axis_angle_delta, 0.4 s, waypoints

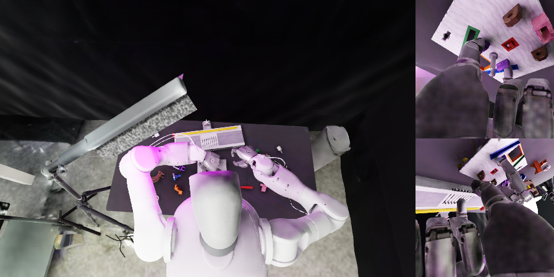R 406 -103 123, 6 37 -93, -99 -12 -11, 25, tips -43 -79 197, -42 -111 197, -26 -79 97, -5 -80 91, 14 -85 82. L 359 19 53, 0 -1 -100, 3 -100 1, 54, tips -48 71 195, -49 139 196, -22 83 95, -3 85 90, 15 90 78. Camera 7 29 1301, 40 1 -91, 1 -100 -1

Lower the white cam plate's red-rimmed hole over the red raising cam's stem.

right position: 0.0 0.0 0.0; rotation: 0.62 0.74 -0.24 0.4; gripper: 2.7; thumb: 0.0 -0.1 0.0; index: 0.0 0.1 0.0
left position: 0.2 0.0 -0.6; rotation: 0.05 -0.98 0.18 0.7; gripper: 1.1; index: 0.0 0.0 0.0
